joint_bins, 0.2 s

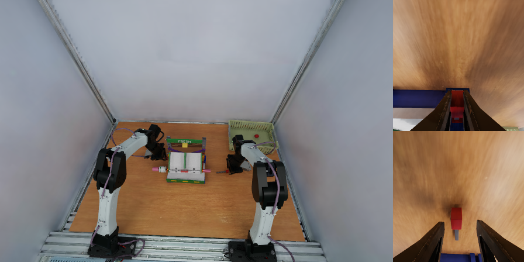R joints 5 117 83 -57 -11 88, 371 -240 33, -3 19 -98, -99 -11 1, 38. L joints -13 131 104 -58 21 -103, 433 140 34, -1 -37 -93, 100 -3 0, 13. Camera -51 -64 895, 63 2 -77, 3 -100 0

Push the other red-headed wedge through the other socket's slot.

129 130 125 132 128 129 104 128 128 128 128 128 128 0
